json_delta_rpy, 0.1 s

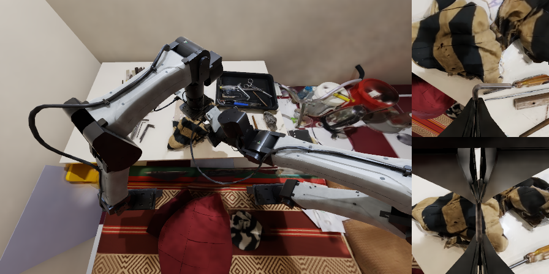R 272 -13 130, 57 56 -60, 70 -71 0, 4. L 310 25 147, -2 0 -100, 71 -71 -1, 5. Camera 55 4 562, 37 -3 -93, -3 -100 1

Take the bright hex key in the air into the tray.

{"right": {"position": {"x": 1.5, "y": 1.7, "z": 5.6}, "rotation": {"roll": 0.7, "pitch": -0.6, "yaw": 0.0}, "grip": 0.00}, "left": {"position": {"x": 0.9, "y": 0.6, "z": 0.6}, "rotation": {"roll": 0.3, "pitch": -0.1, "yaw": 0.0}, "grip": 0.31}}
